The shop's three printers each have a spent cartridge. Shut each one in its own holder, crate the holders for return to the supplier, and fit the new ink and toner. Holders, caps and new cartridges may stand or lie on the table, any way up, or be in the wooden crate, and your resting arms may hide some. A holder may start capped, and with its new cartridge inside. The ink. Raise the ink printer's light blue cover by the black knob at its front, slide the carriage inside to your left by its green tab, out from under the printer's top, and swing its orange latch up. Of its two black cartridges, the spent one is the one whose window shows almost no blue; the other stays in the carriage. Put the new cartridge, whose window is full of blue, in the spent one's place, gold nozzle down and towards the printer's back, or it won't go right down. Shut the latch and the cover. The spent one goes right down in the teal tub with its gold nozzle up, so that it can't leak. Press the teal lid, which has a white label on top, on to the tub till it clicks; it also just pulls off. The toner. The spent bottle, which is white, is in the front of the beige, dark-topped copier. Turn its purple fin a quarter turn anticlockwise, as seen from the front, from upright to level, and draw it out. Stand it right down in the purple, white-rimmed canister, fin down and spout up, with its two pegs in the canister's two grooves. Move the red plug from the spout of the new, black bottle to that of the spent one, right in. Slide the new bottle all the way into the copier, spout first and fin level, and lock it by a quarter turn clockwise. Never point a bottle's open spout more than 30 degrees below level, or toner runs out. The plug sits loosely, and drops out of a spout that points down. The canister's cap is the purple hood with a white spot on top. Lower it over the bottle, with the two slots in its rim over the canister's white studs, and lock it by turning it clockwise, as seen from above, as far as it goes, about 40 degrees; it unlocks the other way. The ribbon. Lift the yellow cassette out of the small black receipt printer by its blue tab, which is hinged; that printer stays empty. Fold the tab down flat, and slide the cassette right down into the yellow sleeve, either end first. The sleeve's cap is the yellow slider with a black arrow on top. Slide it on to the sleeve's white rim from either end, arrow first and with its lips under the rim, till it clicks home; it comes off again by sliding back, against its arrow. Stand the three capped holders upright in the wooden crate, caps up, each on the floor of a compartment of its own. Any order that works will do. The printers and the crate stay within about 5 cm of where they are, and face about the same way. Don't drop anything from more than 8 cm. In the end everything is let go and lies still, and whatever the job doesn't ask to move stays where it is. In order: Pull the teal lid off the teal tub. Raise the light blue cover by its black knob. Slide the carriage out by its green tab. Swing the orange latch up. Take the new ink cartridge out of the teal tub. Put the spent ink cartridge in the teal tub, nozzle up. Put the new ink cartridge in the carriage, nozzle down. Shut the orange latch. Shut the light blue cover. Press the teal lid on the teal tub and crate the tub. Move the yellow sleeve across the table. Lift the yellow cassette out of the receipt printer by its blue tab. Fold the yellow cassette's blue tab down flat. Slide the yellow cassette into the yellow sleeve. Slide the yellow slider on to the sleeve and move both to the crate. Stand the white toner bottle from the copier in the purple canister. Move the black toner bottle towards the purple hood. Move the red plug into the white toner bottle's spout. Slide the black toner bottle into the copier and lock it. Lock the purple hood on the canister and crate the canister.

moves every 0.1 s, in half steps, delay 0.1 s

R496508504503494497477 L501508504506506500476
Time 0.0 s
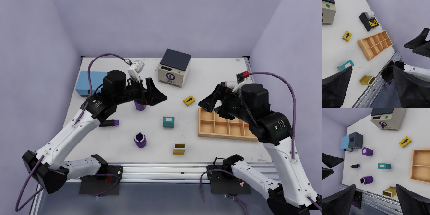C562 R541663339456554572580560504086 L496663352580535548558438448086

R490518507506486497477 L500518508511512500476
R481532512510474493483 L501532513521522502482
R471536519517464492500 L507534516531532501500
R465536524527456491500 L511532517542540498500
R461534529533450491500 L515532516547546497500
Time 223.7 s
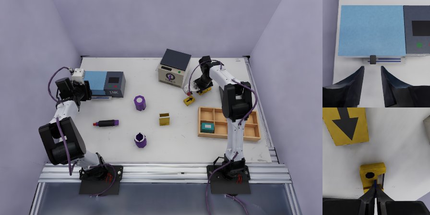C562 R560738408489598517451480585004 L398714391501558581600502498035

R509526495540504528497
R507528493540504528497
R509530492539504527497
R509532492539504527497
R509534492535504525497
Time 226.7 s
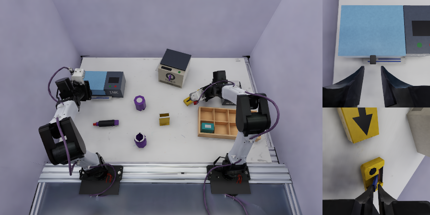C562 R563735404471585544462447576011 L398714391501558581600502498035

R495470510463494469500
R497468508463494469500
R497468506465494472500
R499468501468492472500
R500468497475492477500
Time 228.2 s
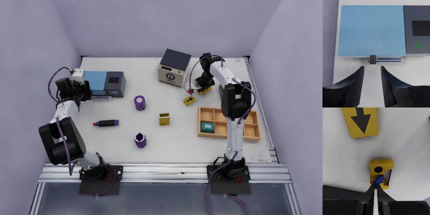C562 R562734405494600505452493588008 L398714391501558581600502498035

R498484510506498500493
R498490507
R500490506
R500492503
R500494503
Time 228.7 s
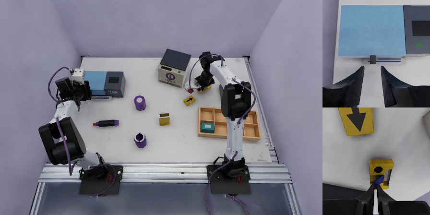C562 R562732406494600506451492587008 L398714391501558581600502498035

R499494501
R500494500
R500494500
R500494500
R500494500
R500496500
R500496500
R500496500
R500496500
R500496500
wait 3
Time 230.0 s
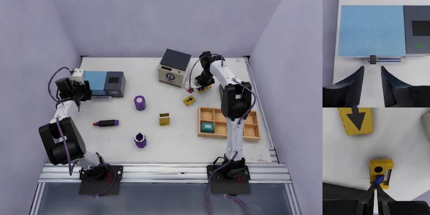C562 R562731407494600507451491587007 L398714391501558581600502498035

hold
R497496500494502497494
R494492500489504494494
R494496500486506491494
R495520491478508488494
R501562475471508489494
R508580468469506491494
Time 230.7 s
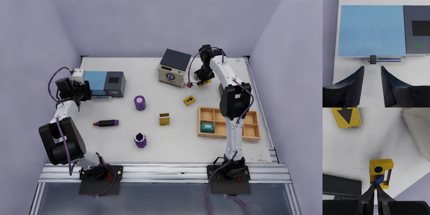C562 R560723410495599510452489587007 L398714391501558581600502498035

R509572469476506492494
R511562476480504494494
R511566476482504495494
R511568476482504495494
R511574476482504495494
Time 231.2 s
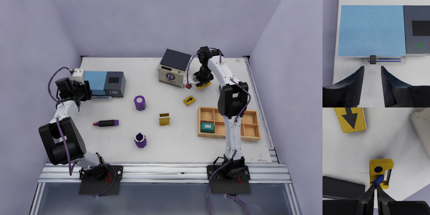C562 R560727408497600504453495588007 L398714391501558581600502498035

R508572482485502495494
R506572486486502497494
R505566490489502497494
R504560493489502497494
R506556492489502497494
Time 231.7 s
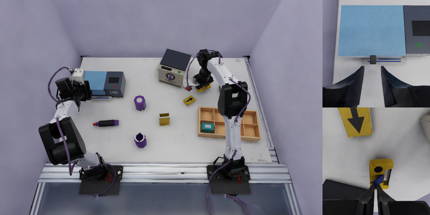C562 R560730406497600501453498588007 L398714391501558581600502498035

R506554492489502497494
R505554490489502497494
R505554490489502497494
R505552490489502497494
R506536492492502497494
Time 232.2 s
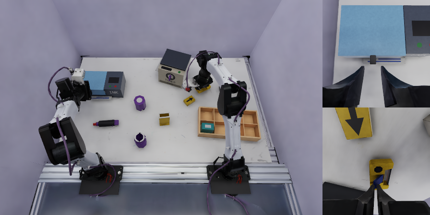C562 R561734406498600499453500588007 L398714391501558581600502498035

R502518496
R502516496
R502516496
R502516496
R499506499499502499514
R494496500
R503498509500502497540
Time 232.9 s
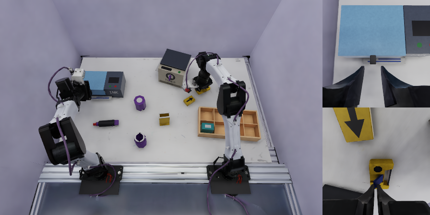C562 R561735406499600498454501589013 L398714391501558581600502498035

R511490514501502499540
R515482519504502499540
R515474522506502500525
R516470520506500500514
R522470520506500500506
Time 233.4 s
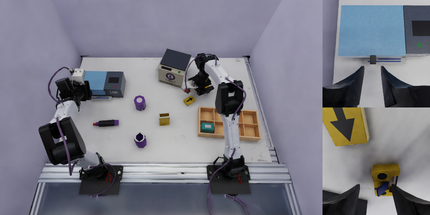C562 R561739407499600497455502589071 L398714391501558581600502498035

R522472518
R519472515
R514470512
R510470507
R508468506
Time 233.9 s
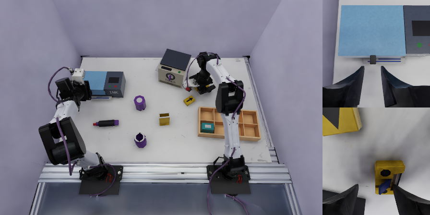C562 R563740410499600498457502590074 L398714391501558581600502498035

R508468506
R508468506
R507468504
R507472504
R504478502
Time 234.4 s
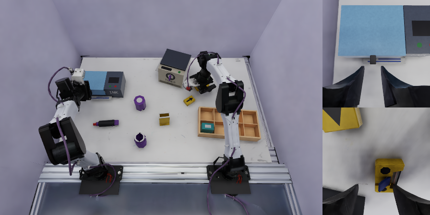C562 R564738410499600498456502590074 L398714391501558581600502498035

R503482500
R501486501
R500486503
R498486504
R498486504
